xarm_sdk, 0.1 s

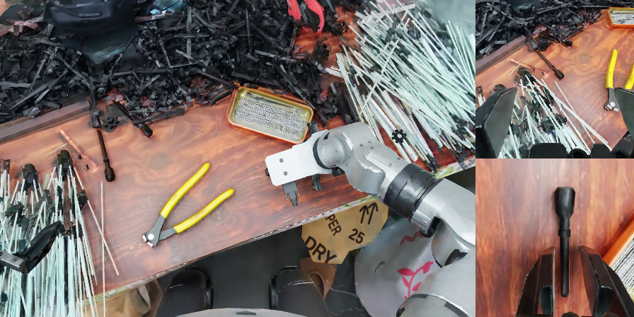R 296 -91 15, 14 31 -94, 91 34 25, 20. L 165 277 183, 76 -31 -58, -35 -93 4, 81. Camera 74 2 738, 30 1 -95, 2 -100 0
right.set_servo_cartesian([296.2, -91.0, 15.5, 165.0, -13.6, 114.1])
right.set_gripper_position(207)
left.set_servo_cartesian([165.4, 276.8, 182.9, 175.5, -54.7, -17.1])
left.set_gripper_position(850)

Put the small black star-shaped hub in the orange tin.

right.set_servo_cartesian([292.8, -92.2, 16.4, 165.5, -13.7, 113.7])
right.set_gripper_position(218)
left.set_servo_cartesian([165.4, 276.8, 183.0, 175.6, -54.7, -17.2])
